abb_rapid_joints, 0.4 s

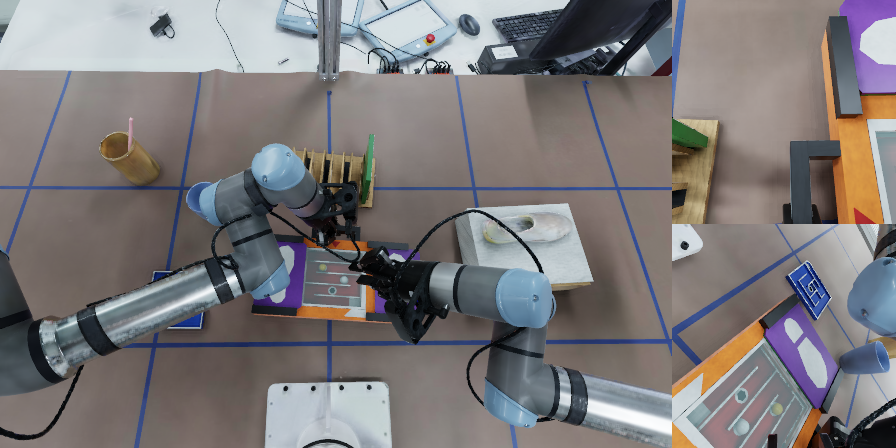R joints 18 -75 106 -31 92 -54, 332 -65 160, 27 68 -68, 59 45 68, 35. L joints -32 -139 -70 -123 -119 18, 464 -22 49, -2 -33 -94, -100 8 0, 15. Camera 191 -3 820, 35 -2 -94, -2 -100 2
T_ROB_R: MoveAbsJ [18.3,-75.2,106.2,-31.5,91.9,-54.3], vmax, fine, tool0;
T_ROB_R: g_MoveTo 34.6;
T_ROB_L: MoveAbsJ [-31.9,-138.7,-70.4,-123.1,-119.2,18.4], vmax, fine, tool0;
T_ROB_L: g_MoveTo 15.3;

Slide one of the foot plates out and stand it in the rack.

T_ROB_R: MoveAbsJ [11.5,-79.3,97.8,2.8,78.0,-71.5], vmax, fine, tool0;
T_ROB_R: g_MoveTo 35.3;
T_ROB_L: g_MoveTo 0.0;
